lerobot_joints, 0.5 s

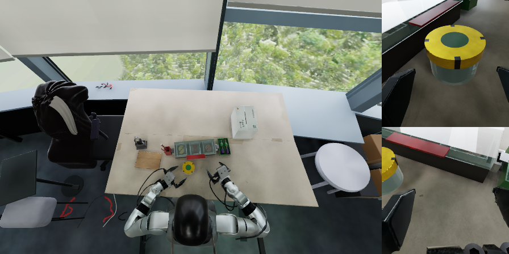R joints 1 -60 11 -41 58 29 -10, 266 -117 82, 75 49 -43, 54 -84 -2, 81. L joints 9 50 -14 -26 -32 5 -21, 235 73 52, 60 -76 -25, -78 -63 1, 81. Camera 62 0 1050, 43 2 -90, 3 -100 -1
{"right_j1.pos": 0.6, "right_j2.pos": -59.8, "right_j3.pos": 10.7, "right_j4.pos": -41.4, "right_j5.pos": 57.7, "right_j6.pos": 28.6, "right_j7.pos": -9.6, "right_grip.pos": 99, "left_j1.pos": 8.8, "left_j2.pos": 49.8, "left_j3.pos": -14.5, "left_j4.pos": -26.4, "left_j5.pos": -32.1, "left_j6.pos": 5.1, "left_j7.pos": -21.0, "left_grip.pos": 99}

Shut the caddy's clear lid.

{"right_j1.pos": 8.5, "right_j2.pos": -62.0, "right_j3.pos": 5.4, "right_j4.pos": -39.2, "right_j5.pos": 54.3, "right_j6.pos": 20.3, "right_j7.pos": -1.1, "right_grip.pos": 100, "left_j1.pos": 8.8, "left_j2.pos": 49.8, "left_j3.pos": -14.5, "left_j4.pos": -26.4, "left_j5.pos": -32.1, "left_j6.pos": 5.1, "left_j7.pos": -21.0, "left_grip.pos": 100}
